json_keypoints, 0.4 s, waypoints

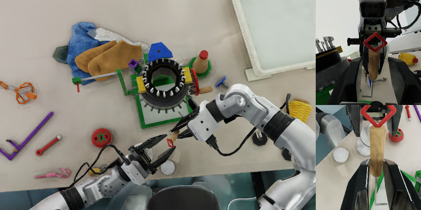R 229 -14 158, -30 74 -60, 76 56 32, 14. L 201 13 172, 49 -82 29, -76 -56 -32, 31. Camera 90 39 927, 26 -1 -96, -4 -100 0
{"right": {"points": [264.6, -103.4, 230.3, 216.3, -23.8, 152.8, 241.9, -4.8, 163.7]}, "left": {"points": [142.6, 111.9, 137.1, 181.7, -1.2, 164.1, 220.3, 27.6, 180.6]}}

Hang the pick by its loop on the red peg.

{"right": {"points": [264.5, -103.4, 230.4, 221.5, -19.9, 155.0, 236.7, -8.7, 161.5]}, "left": {"points": [149.0, 102.1, 141.8, 187.6, -11.3, 168.9, 227.4, 18.2, 185.5]}}
